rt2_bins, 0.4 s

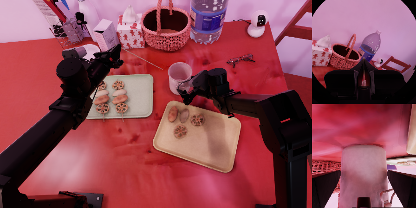R 499 -30 50, 57 67 -47, -76 65 1, 83. L 452 184 318, 90 -43 -3, -36 -80 48, 1. Camera 2 -4 778, 48 11 -87, 7 -99 -9

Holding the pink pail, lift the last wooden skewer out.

0 128 128 128 128 128 128 0 120 125 124 142 119 119 255
